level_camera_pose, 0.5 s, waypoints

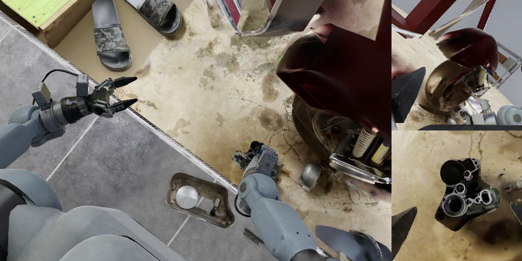R 187 1428 187, 9 91 41, 90 10 -42, 101. L -146 1077 316, 95 -14 28, 11 -66 -74, 101. Camera 1499, 0 98 19, 100 0 0
R547857297509591541590510458101 L464769329595486528511434426101

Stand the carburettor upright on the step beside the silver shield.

R550868301511591540590509457101 L464769329595486527511434426101
